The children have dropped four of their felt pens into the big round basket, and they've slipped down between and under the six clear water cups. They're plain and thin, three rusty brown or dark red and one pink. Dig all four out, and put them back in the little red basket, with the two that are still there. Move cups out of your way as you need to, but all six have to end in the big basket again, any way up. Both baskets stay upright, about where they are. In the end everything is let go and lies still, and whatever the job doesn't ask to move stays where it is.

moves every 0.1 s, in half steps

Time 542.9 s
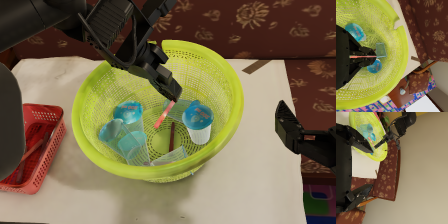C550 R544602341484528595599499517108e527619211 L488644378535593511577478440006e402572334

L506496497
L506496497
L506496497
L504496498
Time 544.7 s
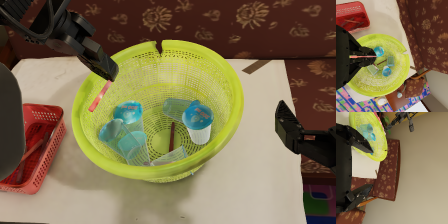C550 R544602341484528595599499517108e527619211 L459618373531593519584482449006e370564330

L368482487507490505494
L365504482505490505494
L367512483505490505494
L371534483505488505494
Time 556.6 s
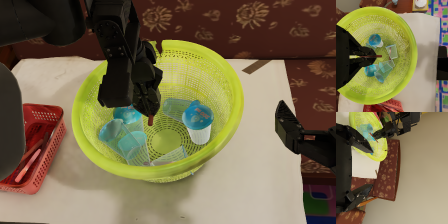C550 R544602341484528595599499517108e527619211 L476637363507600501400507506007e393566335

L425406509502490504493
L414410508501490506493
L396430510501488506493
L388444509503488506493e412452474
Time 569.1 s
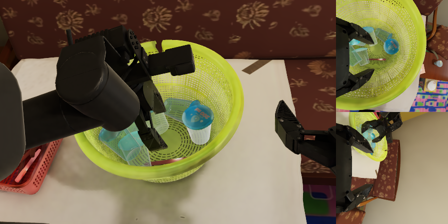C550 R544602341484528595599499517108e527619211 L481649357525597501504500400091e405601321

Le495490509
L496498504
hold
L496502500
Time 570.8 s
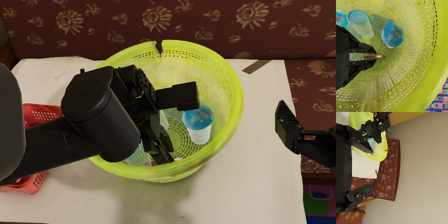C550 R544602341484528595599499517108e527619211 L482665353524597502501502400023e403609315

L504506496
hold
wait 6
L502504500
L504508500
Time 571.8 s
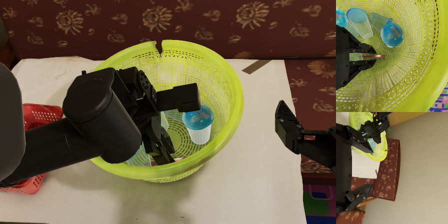C550 R544602341484528595599499517108e527619211 L482666353524597502501502400023e404609314

L506510497498498500500
L506512497
L504512500
L502508500
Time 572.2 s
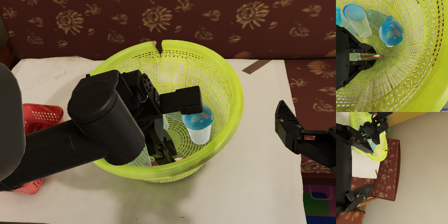C550 R544602341484528595599499517108e527619211 L483668353524597501502501400023e405610313

L504508500
L504510500
L502510498
L502508498
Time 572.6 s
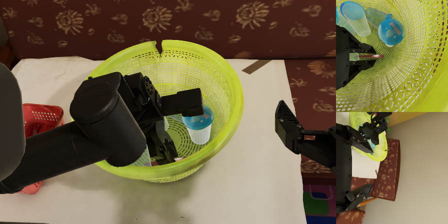C550 R544602341484528595599499517108e527619211 L484670353524597501502501400023e406611312

L504510500
L504510498
L500500500
L500500500
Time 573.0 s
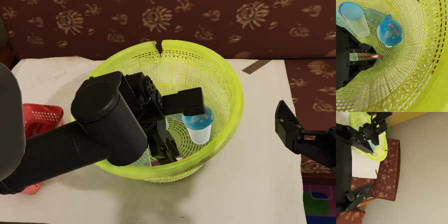C550 R544602341484528595599499517108e527619211 L484670353524597501502501400023e406611312

L500498500
hold
hold
L500502500502500500494
L500504498502500500494
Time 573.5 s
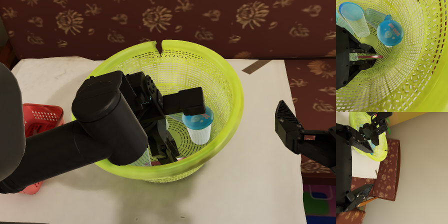C550 R544602341484528595599499517108e527619211 L485670353524597502502501400020e406611312

L500504498500500500489
L498504500500500500490
L496504500500500500491
L496504500500500500493
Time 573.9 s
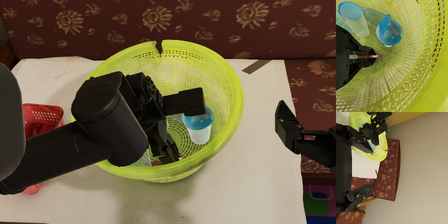C550 R544602341484528595599499517108e527619211 L485670353525597502502501400009e406611312

L496504500500500500494
L496504502500500500495
L496504502500500502495
L494504501500500502495
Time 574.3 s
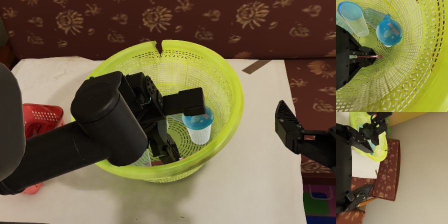C550 R544602341484528595599499517108e527619211 L485670353525597501502501400007e406611312

L494504501500498502504
L494504501
L496504502
L496504500
L510498503500500500490
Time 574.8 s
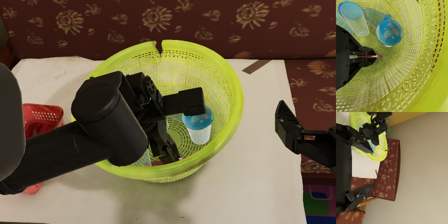C550 R544602341484528595599499517108e527619211 L485670353525597501502501400007e406611312

L525490505
L533476506
L533462506
L517436508
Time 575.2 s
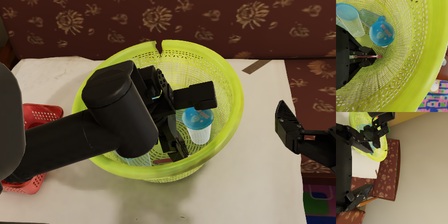C550 R544602341484528595599499517108e527619211 L490665353525597500503499400007e411606316

L502412516
L494406517
L488410516
L484414518
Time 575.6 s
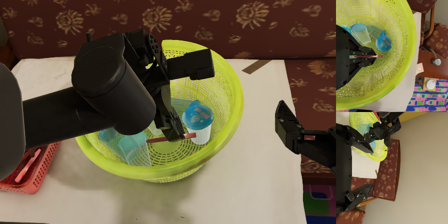C550 R544602341484528595599499517108e527619211 L489647355525597501502500400007e410598322

L480416520
L486448518
L495476511
L500496498
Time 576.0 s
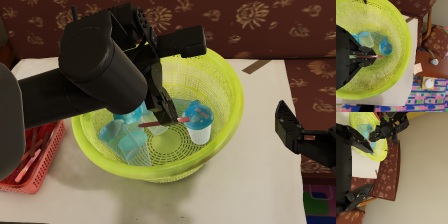C550 R544602341484528595599499517108e527619211 L487639358525597501501501400007e408592326

L500498496
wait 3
L488486499500506500493
L476472499498512502493
L448440504498524502493
L428416504498532502493
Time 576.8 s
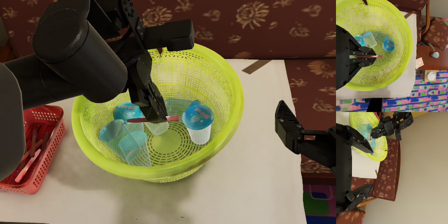C550 R544602341484528595599499517108e527619211 L479632356524597494488497401007e399586329

L405408511500538502493
L396414510498542504493
L382436510498542504493
L374450509498542502493
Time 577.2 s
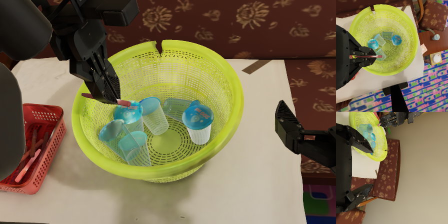C550 R544602341484528595599499517108e527619211 L461619357518597486462494408007e380575331

L368476506496540502493
L366490508498538502493
L366506506496538504493e402470453
L366514504496538504493e414468452
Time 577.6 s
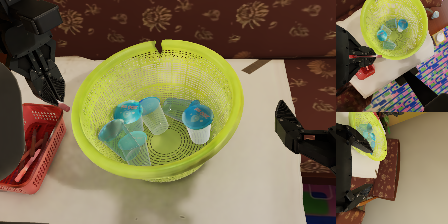C550 R544602341484528595599499517108e527619211 L431617357510597477433489426007e357570322

L370534507496538504493
L374550505495540505493
L389578499493544507493
L403596499493546507493e486500488
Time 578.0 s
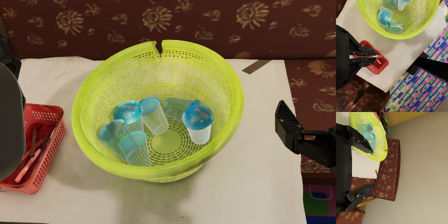C550 R544602341484528595599499517108e527619211 L407628358498596474414485451007e347569315

L421614497491544505493e502502502
L430616502493538507493
L446614502495534507493
L457608495495530505493
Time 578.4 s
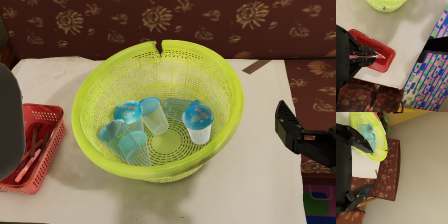C550 R544602341484528595599499517108e527619211 L396647358488595472405481475007e349572317

L475590495496516502493e526512517
L489576495e522504516
L494548503
L496532500
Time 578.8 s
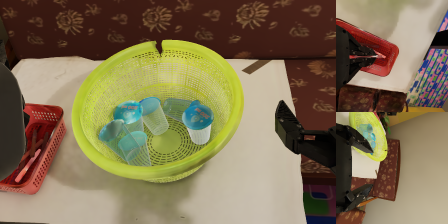C550 R544602341484528595599499517108e527619211 L392663358485595472404479482007e353574319

L502518500
L500510498
hold
hold
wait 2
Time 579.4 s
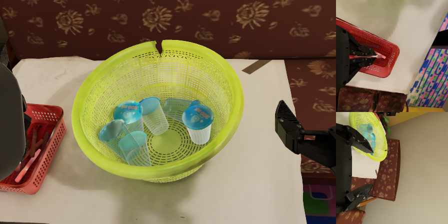C550 R544602341484528595599499517108e527619211 L392664358485595472404479482007e354575319

hold
hold
hold
L502496500500500500517
L502494502500500500517
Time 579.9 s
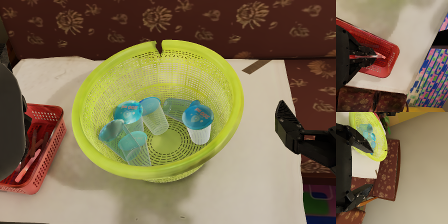C550 R544602341484528595599499517108e527619211 L392664357485595471404479482013e354575319

L505478507500500500514
L506462513500500500506
L511426523
L515398528e504440516
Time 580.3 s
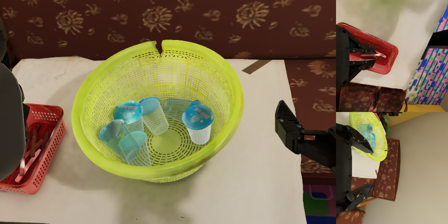C550 R544602341484528595599499517108e527619211 L394655359485594470404479482023e354572320

L516388530e502428514
L503392524
L502412514
L501428512
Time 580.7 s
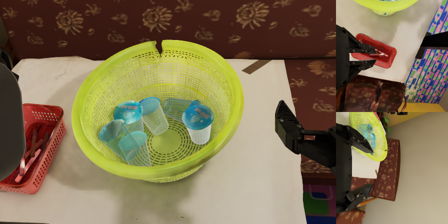C550 R544602341484528595599499517108e527619211 L395636363485594471404479482023e354561322

L503452508e502454504
L503466506e504452504
L496482504
L498492502
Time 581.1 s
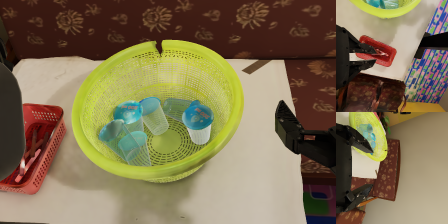C550 R544602341484528595599499517108e527619211 L395631364485595471404479482023e355555323

hold
hold
hold
hold
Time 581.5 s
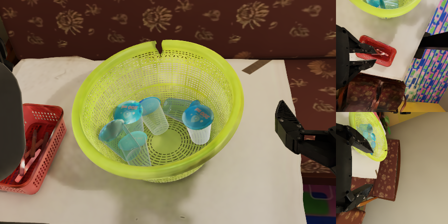C550 R544602341484528595599499517108e527619211 L395631364485595471404479482023e355555323

hold
hold
hold
hold
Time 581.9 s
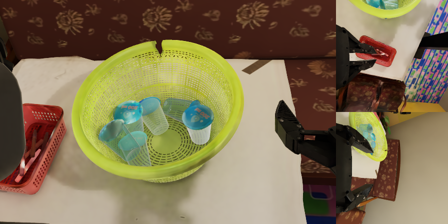C550 R544602341484528595599499517108e527619211 L396630364485595471404479482023e355555323

hold
hold
hold
hold
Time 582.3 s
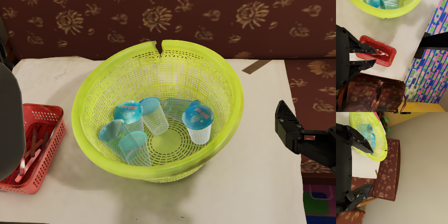C550 R544602341484528595599499517108e527619211 L396630364485595471404479482023e355555323

done
